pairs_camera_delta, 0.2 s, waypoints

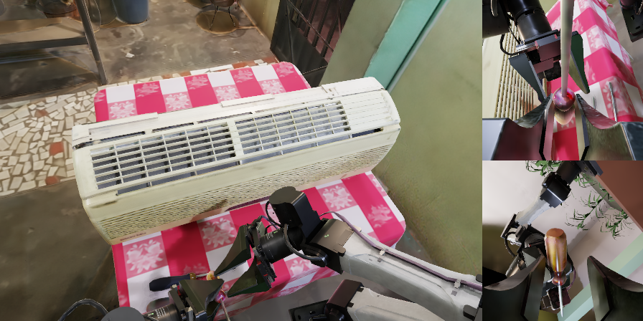R -28 233 564, -89 44 6, 45 86 23, 48. L -41 239 527, 87 -13 47, 6 98 17, 22. Camera 777, 11 -57 -81

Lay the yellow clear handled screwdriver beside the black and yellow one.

R: position x=+22 y=+1 z=+4 rotation rx=-1.0 ry=+2.3 rz=-2.3 grip=-1 | L: position x=-22 y=+10 z=+14 rotation rx=-4.1 ry=-6.0 rz=+0.8 grip=-22
